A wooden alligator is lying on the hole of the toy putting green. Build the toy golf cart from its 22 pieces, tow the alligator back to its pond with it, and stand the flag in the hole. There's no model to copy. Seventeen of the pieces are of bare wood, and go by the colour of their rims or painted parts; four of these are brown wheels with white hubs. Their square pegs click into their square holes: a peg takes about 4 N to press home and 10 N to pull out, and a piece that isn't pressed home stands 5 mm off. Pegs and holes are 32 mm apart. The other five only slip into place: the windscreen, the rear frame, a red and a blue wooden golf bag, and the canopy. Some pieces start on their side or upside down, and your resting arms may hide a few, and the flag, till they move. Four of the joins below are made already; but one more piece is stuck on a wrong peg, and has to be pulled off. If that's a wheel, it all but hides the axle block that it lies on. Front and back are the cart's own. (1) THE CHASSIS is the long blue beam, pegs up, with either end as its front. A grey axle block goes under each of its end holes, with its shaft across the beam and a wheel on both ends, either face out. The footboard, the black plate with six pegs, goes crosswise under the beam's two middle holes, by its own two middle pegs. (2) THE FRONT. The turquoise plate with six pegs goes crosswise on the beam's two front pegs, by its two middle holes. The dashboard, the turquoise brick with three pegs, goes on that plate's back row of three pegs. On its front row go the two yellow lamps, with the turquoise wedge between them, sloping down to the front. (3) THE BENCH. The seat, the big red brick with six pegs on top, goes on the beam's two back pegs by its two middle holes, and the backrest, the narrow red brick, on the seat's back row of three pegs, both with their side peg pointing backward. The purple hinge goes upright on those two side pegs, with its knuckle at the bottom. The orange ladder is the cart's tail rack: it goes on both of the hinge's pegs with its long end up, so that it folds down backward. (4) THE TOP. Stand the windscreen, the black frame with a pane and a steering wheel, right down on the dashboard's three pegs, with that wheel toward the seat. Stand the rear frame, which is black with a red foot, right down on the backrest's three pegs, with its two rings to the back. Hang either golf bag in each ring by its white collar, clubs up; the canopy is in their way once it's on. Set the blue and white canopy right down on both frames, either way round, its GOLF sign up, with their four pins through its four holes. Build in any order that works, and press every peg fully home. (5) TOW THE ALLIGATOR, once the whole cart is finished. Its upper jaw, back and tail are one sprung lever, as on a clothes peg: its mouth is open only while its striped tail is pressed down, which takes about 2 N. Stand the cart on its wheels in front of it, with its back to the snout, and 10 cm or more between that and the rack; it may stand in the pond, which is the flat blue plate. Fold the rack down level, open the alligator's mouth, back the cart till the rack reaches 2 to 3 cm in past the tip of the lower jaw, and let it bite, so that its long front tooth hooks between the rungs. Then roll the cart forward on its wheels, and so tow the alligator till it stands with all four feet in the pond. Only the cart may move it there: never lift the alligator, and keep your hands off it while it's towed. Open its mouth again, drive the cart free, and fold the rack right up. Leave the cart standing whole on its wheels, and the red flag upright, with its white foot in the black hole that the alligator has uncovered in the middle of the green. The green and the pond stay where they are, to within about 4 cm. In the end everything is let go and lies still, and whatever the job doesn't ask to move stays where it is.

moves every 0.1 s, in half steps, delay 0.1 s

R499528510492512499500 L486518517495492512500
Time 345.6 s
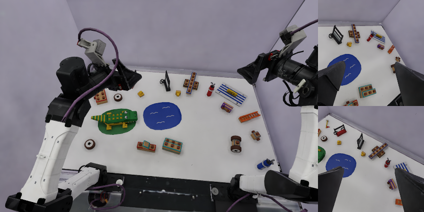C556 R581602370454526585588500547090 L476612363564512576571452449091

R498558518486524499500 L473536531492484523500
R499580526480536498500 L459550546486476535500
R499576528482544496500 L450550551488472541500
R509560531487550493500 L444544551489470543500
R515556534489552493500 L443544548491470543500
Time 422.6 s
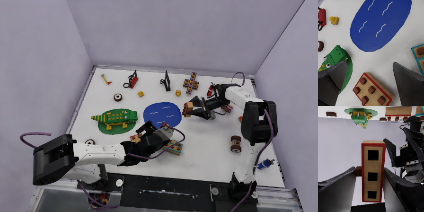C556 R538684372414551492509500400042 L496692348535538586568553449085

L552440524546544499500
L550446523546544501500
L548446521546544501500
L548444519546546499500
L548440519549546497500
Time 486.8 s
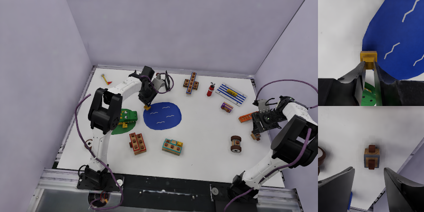C556 R636705355491597524596502528051 L489708394526594524574497433018

L531444455512480497490
L529446451512476497490
L533450435512474499490
L529450453512478497490
L533450451512478497490
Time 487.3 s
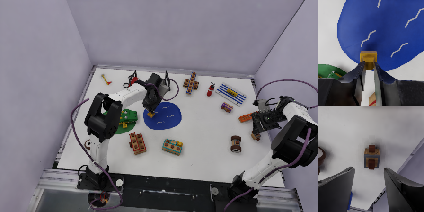C556 R636705355491597524596502528051 L496705381522594527579499439018

L531454451515476495490
L531456437514472497490
L523456452513478495490
L529452451515478493490
L527454449515476492490
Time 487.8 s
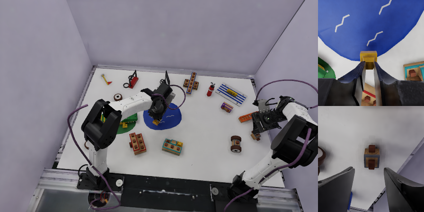C556 R636705355491597524596502528051 L503703369520593531583501445018

L529458435515472493490
L525460452515478493490
L529458451515476492490
L521462454515474492490
L519462452515474492490
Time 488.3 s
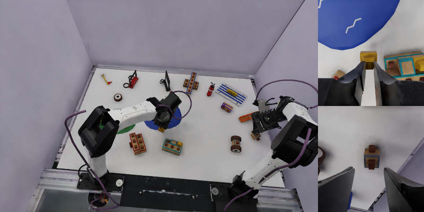C556 R636705355491597524596502528051 L508701357517592536588501453018

L521460454515478492490
L513462471515482492490
L504474482513482493490
L497484488513482495490
L501486488513484495490
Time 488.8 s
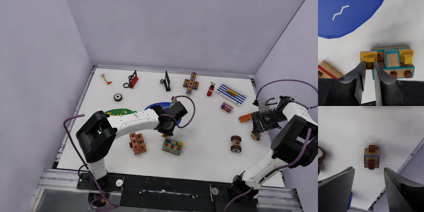C556 R636705355491597524596502528051 L512700349516590540591501459018

L507484489513488493490
L509480493513490491490
L506480499513490491490
L506478499513490491490
L506478497513490491490
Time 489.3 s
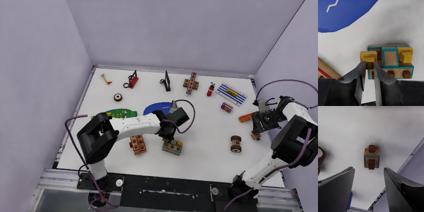C556 R636705355491597524596502528051 L513703345516590541592501462018

L506474501511492493490
L504472504511492493490
L501470506509494495490
L499470506509494495490
L499470508511494495490
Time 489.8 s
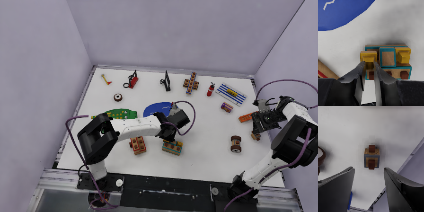C556 R636705355491597524596502528051 L514703344516589542593501463018

L499470508511494495490
L499472506509496495490
L500480504506498497490
L498492504
hold
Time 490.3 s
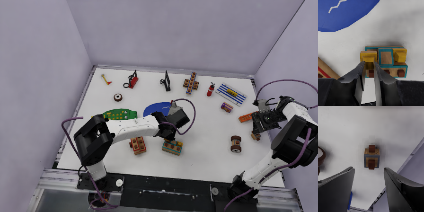C556 R636705355491597524596502528051 L514699345518587547594500465018

L498504500
L498504498
L498506498
L498504498
L498504498
L498504498
L498504498
L498504498
L498504498
L503512494
L505520492
L507524491498500502490
L509520495
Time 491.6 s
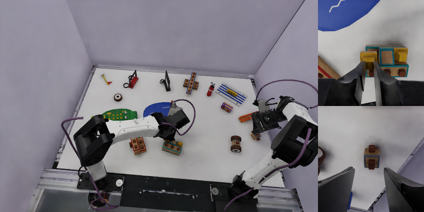C556 R636705355491597524596502528051 L513700344517587546594501465017

L510520501
L508524501
L508528499
L508530499
L510524499
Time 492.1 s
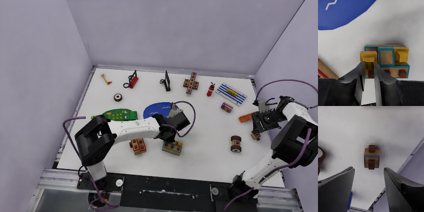C556 R636705355491597524596502528051 L514702343517587546594501465017

L508518501
L508514501
L506512501
L506512501
L506512503
L504510502
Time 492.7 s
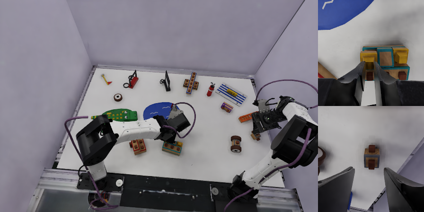C556 R636705355491597524596502528051 L515704343517587546594501465017

L504506502
hold
hold
hold
hold
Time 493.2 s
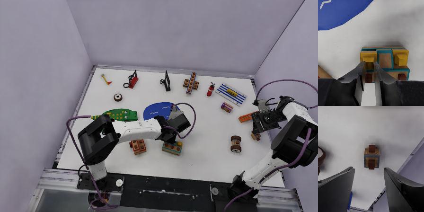C556 R636705355491597524596502528051 L515705343517587546594500466017

L500502500
L500506500
L498508500
L498510500500500502490
L498510500
L498510500
L498510500
L498510500
L498510500
L498510500
L498508500
hold
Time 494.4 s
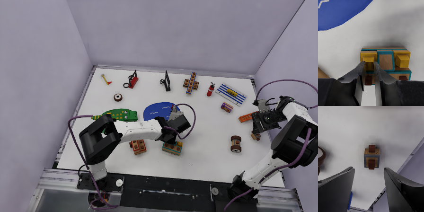C556 R636705355491597524596502528051 L515707343516587546594501466017

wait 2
L489512493495500508490
L481524486491502511490
L468542477486502519490
L457556467481502524490
L448568460477502528490
L437576453475504532490
L439578453475504532490
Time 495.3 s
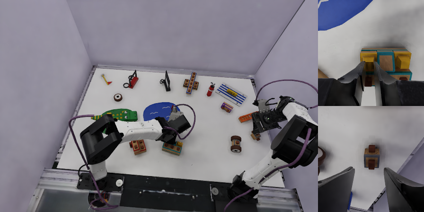C556 R636705355491597524596502528051 L515708343515587546594501466017

L439578453475504532490
L439576453475504532490
L439576453475504532490
L457556467482502522490
L476536481489502513490
L487520491495502508490
L502502500500500502490
L500504500
L500508500
L500508500
L500508500
L500508500
L500508500
L500508500
L500508500
L500508500
L500508500
L500508500
L500508500
L500508500
L500508500
L500508500
L500504500498502502514
L500502500498500502508
L500494500498500502507
L502480500
L500470500492504501500
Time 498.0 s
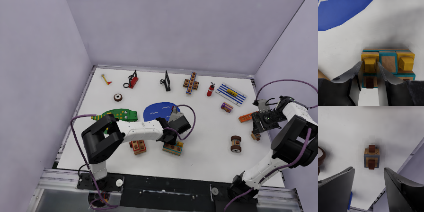C556 R636705355491597524596502528051 L515709343514587546594502466026

L500460500483506504500
L500464498471512511500
L498470496460516514500
L493482493452520517500
L483488486448522521500
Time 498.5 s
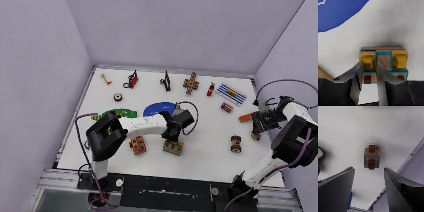C556 R636705355491597524596502528051 L517706345512593534593502462025

L482488480443524522500
L482484476443524522500
L480480476456520516500
L477476473469514509500
L477472473479510504500
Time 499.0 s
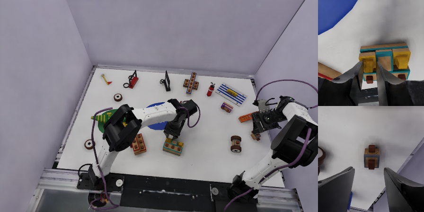C556 R636705355491597524596502528051 L517708345502600509588503453025

L486470482488506501500
L493470491490504497500
L495470493492504497500
L498472498494502495500
L498478500
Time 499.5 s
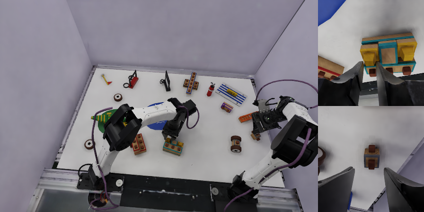C556 R636705355491597524596502528051 L515706343501600504587502451025

L500484500
L500486500
L502488500
L504488502
L504494502
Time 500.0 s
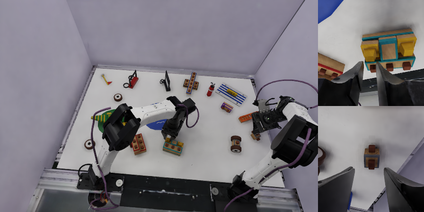C556 R636705355491597524596502528051 L515704343502600503587500451025

hold
L502504502
L502504502
L502504502
L502504502
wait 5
L504502502500500500475
L508500505500500500475
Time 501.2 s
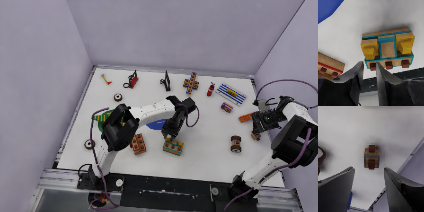C556 R636705355491597524596502528051 L515704343502600504587500451015

L508500503500500500485
L504504500
L496518496
L494528495497500506500
L492538495497500508500
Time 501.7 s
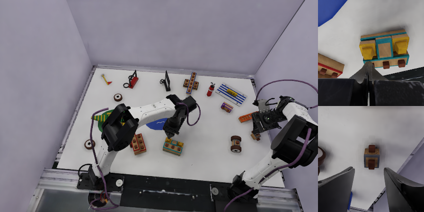C556 R636705355491597524596502528051 L516702344505600505587498451000

L490546495495500510500
L487554493495500512500
L483558490495500514500
L479558490495500514500
L479556490495500514500
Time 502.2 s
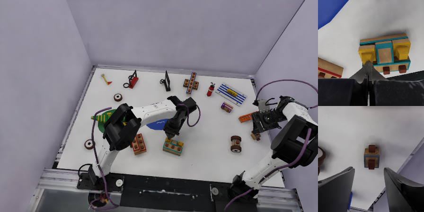C556 R636705355491597524596502528051 L517706344504600504587499451000

L477558490495500514500
L475564489494500517500
L473560489494500517500
L473556489494500517500
L475544489497500514500
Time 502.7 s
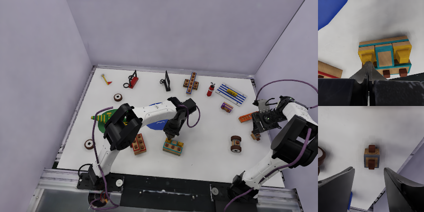C556 R636705355491597524596502528051 L517707344504600504587499451000

L479534490497500512500
L483524492497500510500
L485516492497500508500
L487508493497500506500
L489498493500500504500
L489498493
L489500493
L489500493
L489500493
L489500493
L489500493
L489500493
L491500493
L489500493
L490500495
L490500497
L496500498
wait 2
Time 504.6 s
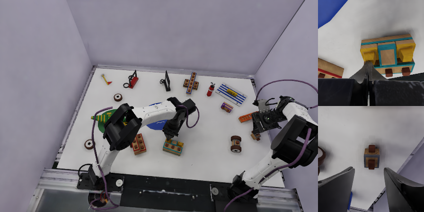C556 R636705355491597524596502528051 L515707343502600504587500451000

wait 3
L500500500500500500540
R498500500 L500500502500500500540
L500470502500500500540
L500442502500500500534
L502434502500502498530
L479432504502500496518
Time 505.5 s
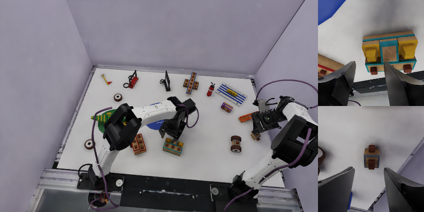C556 R636705355491597524596502528051 L515703343500600503587502451071

L452440501
L430450501502500498500
L411468503
L407486504500500500500
L407496504
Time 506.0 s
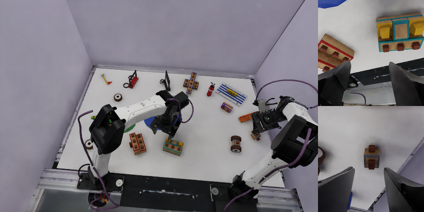C556 R636705355491597524596502528051 L502694342502600504589501454071

L437500507
L444500512505506494500
L442504514507506495500
L425508510505504494500
L442502514505504494500
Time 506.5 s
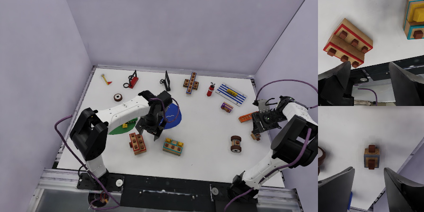C556 R636705355491597524596502528051 L485693340500600504590501456071

L444504516507506495500
L442508516507508495500
L424514512504506496500
L442508514505506494500
L444508516507508495500
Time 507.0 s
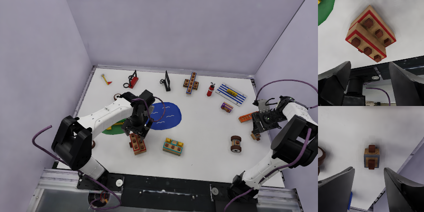C556 R636705355491597524596502528051 L470693340501600506591501459071

L442512516505510494500
L424516514504508496500
L442512516504508496500
L444512514505510494500
L442514514505510494500
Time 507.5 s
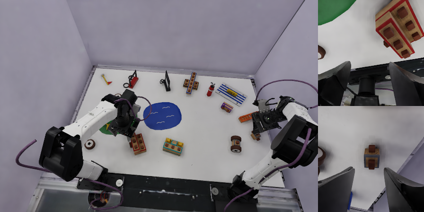C556 R636705355491597524596502528051 L457694340501600508592502460071

L424520514505508494500
L440516514505508494500
L444516516505512494500
L442518516505514494500
L428524517505512494500
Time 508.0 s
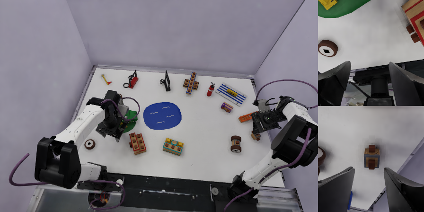C556 R636705355491597524596502528051 L442697340501600508592502462071

L440520516505510494500
L442520518505512494500
L440522520507514493500
L430526519507512493500
L440524518507512495500
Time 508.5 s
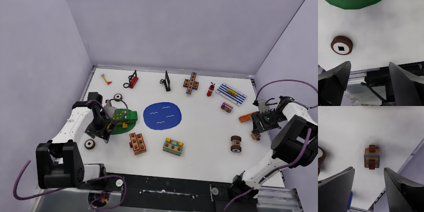C556 R636705355491597523596502528051 L427700339502600509594502465071

L454526519507514495500
L462528520505516494500
L464532518503512494500
L468530519503510494500
L476528520503510494500
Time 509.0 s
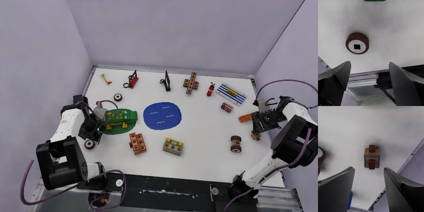C556 R636705355491597523596502528051 L418703339501600510593502464071

L482524518505510494500
L484522518503510494500
L484522516503508492500
L484522516503508492500
L484522516503506492500
